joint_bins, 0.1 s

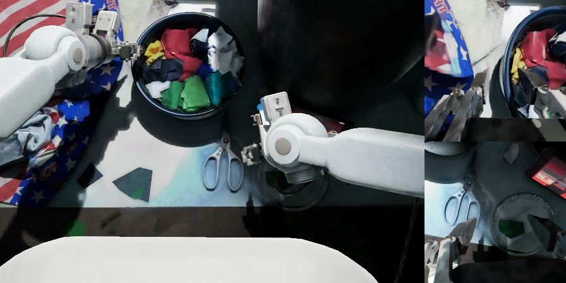R joints -9 49 -72 98 113 -22 52, 384 -125 104, 22 5 -97, 25 -97 1, 76. L joints 15 -56 49 -55 -87 27 -3, 626 170 93, 44 -33 -84, -21 -94 26, 42. Camera 87 -10 1174, 29 0 -96, 1 -100 0

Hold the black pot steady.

130 132 130 128 132 128 132 134 128 127 128 129 128 128 129 101
